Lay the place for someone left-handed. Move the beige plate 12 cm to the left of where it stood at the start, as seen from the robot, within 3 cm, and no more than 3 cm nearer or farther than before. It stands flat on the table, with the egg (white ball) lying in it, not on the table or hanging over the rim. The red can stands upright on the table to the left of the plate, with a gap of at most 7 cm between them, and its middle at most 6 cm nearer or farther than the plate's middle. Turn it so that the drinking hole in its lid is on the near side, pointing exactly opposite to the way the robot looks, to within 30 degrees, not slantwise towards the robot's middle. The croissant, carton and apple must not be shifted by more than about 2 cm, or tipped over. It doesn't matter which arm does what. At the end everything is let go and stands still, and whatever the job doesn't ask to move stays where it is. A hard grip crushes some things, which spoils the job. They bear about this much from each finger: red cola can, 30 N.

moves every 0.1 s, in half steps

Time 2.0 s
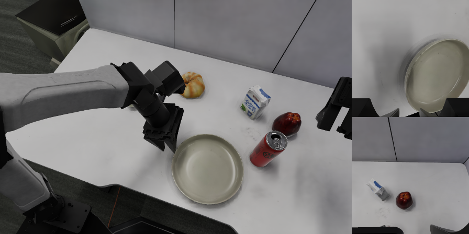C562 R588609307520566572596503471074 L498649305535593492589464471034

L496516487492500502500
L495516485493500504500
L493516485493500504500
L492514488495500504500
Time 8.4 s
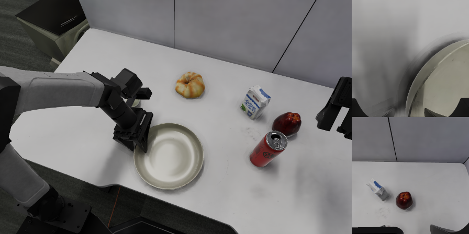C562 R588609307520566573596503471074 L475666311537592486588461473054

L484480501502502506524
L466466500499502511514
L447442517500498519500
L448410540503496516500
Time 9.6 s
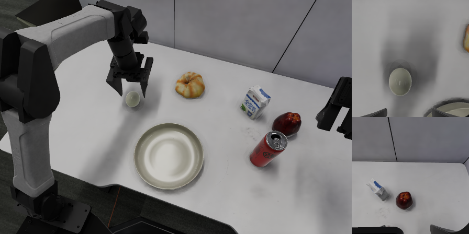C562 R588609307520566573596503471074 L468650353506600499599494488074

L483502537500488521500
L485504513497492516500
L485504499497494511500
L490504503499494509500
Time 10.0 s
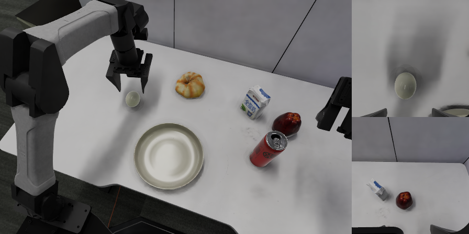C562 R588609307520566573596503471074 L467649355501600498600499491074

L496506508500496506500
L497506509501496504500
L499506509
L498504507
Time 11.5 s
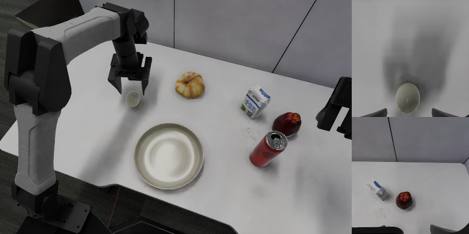C562 R588609307520566573596503471074 L466657357499600500600501493074

L497576497
L499558496
L499542496500502500500
L499524496
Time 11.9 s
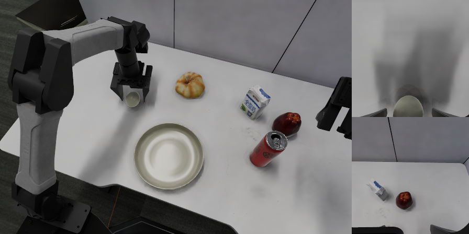C562 R588609307520566573596503471074 L466665357499600499600501494074

L499516496
L498512492
L496510489
L494510489
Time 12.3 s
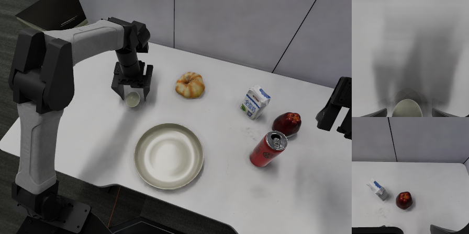C562 R588609307520566573596503471074 L466666358499600501600501494074

L494510487
L494508489
L497506490
L499502496
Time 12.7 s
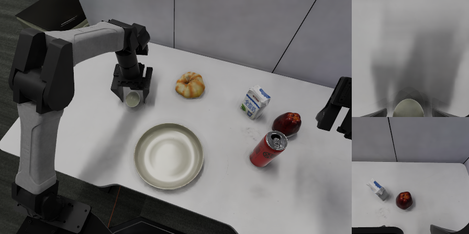C562 R588609307520566573596503471074 L466667357499600499600501493074

hold
hold
hold
L500500500500500500495
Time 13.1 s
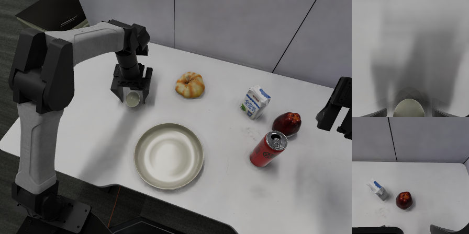C562 R588609307520566573596503471074 L465667356498600499600501493074

L500500500500500500495
L500500500500500500490
L500500500500500500490
L500500500500500500495
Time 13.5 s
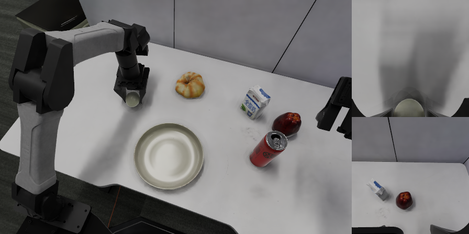C562 R588609307520566573596503471074 L465667356498600499600501493056

L502500499500500500490
L502500499500500500490
L500500500500500500490
L502500499500500500490
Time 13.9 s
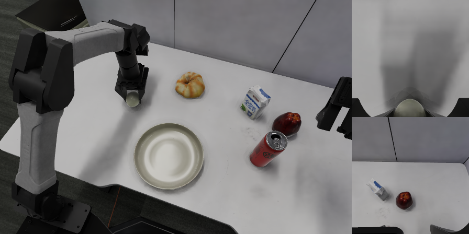C562 R588609307520566573596503471074 L465667356498600499600502493046

L502500499500500500495
L500500500500500500490
L500500500500500500495
L500500500500500500495
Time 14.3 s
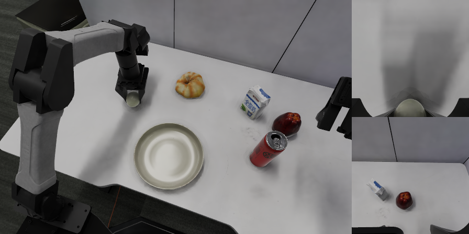C562 R588609307520566573596503471074 L465667356498600499600502493044

L499478496498500501495
L497456490494498502505
L506420481496498501500
L520390479502496499500
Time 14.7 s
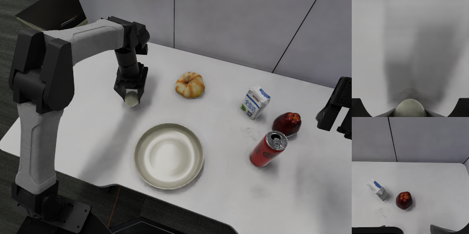C562 R588609307520566573596503471074 L465664355497600496600503493044

L545404450506496498500
L569420421509496495500
L583442393507496496500
L584464382505494496500
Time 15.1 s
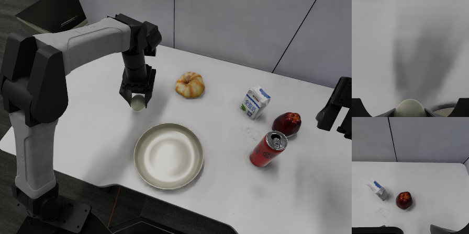C562 R588609307520566573596503471074 L473655345496600497600503491044

L582478389504490494500
L582480396506488494500
L585478401508488491500
L590476403511488488500
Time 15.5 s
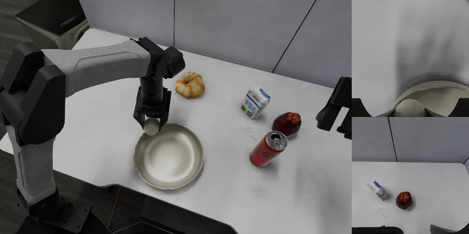C562 R588609307520566573596503471074 L486656323494600496599506490044

L583496414511490488500
L574516425508490487500
L551534456507490489500
L534544481505492490500
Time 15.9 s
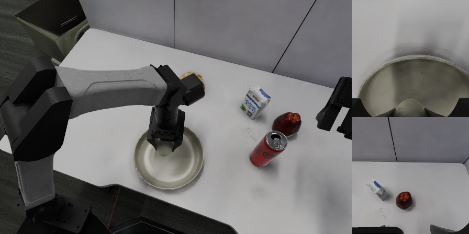C562 R588609307520566573596503471074 L494661309495600498599505490044

L519536500504492492500
L512530505502494493500
L509518503501496496500
L509508501
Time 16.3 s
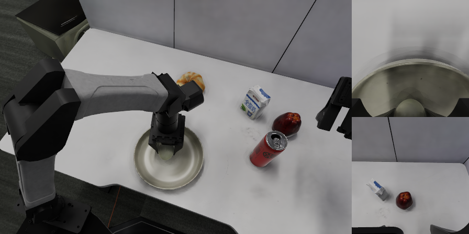C562 R588609307520566573596503471074 L495666309496600499600504491044

L509500503
L507498502
L506498500
L504498501
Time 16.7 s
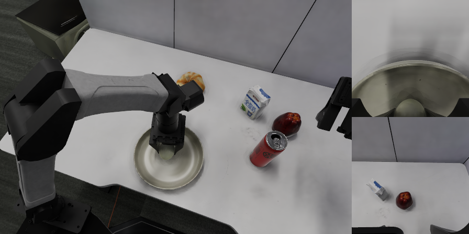C562 R588609307520566573596503471074 L496666310497600500600503491044

L504498501
hold
hold
R497502499500506500500 L503498501499498498530
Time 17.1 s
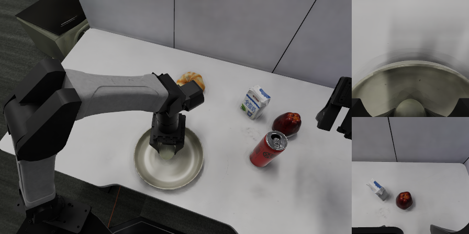C562 R588609307520566573596503471074 L496666310497600500600503492048

R495506497500510500500 L502496499499500498530
R489510493500518500500 L502496499499500498521
R482516491500522500500 L501496502
R474524485500530500500 L495474497499500503500
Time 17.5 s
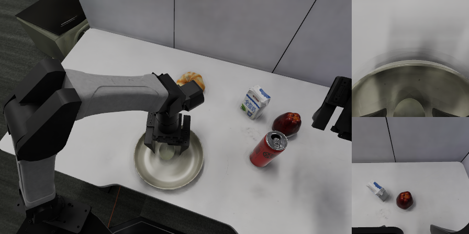C562 R586609307524565572594502466074 L496666309497600499600503493075

R474530483498536501500 L487452494497500505500
R470534480498542501500 L484404497499502504500
R470536478498546501500 L485364505
R466540473498550501500 L448352527513510494500
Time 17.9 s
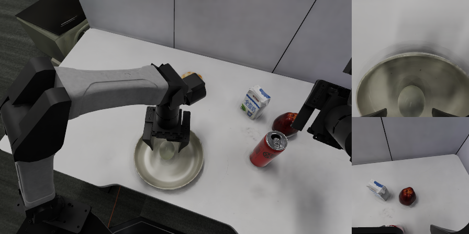C562 R578612306534565568588502453074 L495656310496600498600504492074

R466544467498552501500 L406360547522516491500
R465548465496554499500 L354392556524520496500
R467554464493554498500 L328426558526524502500
R467556464491554499500 L323450558525526506500
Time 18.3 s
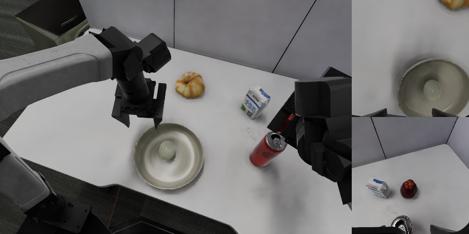C562 R569617304546565560578503437074 L476638319504599510599497490074

R469552464491552497500 L329454556525530506500
R469540468495552497500 L339450561528532501500
R468528473499550496500 L342448564531534498500
R469522476503546497500 L344448564531534498500
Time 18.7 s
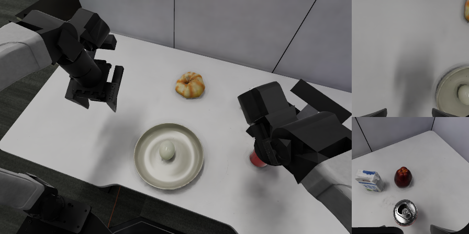C562 R561624300557567547564500423074 L449631330505597522599499484074

R472522478501542496500 L348450562531536498500
R479518480501536496500 L361454558529534499500
R482514483501530496500 L371454557527534500500
R487510487501524496500 L402456547525528498500
